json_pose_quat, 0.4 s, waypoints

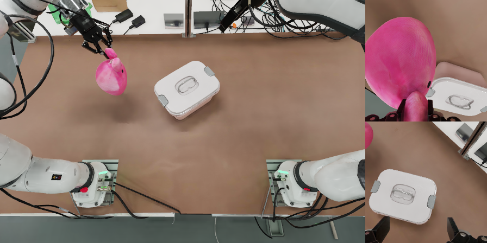R 491 -122 517, 25 27 -93, 75 -67 0, 84. L 521 370 343, -40 -45 -80, 79 -61 -5, 30. Camera -6 35 932, 32 1 -95, 0 -100 -1
{"right": {"position": [0.491, -0.122, 0.517], "rotation": [0.076, -0.896, -0.402, -0.173], "gripper": 0.084}, "left": {"position": [0.521, 0.370, 0.343], "rotation": [0.116, 0.848, 0.426, -0.293], "gripper": 0.030}}

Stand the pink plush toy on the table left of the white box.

{"left": {"position": [0.525, 0.363, 0.225], "rotation": [0.116, 0.871, 0.380, -0.289], "gripper": 0.000}}
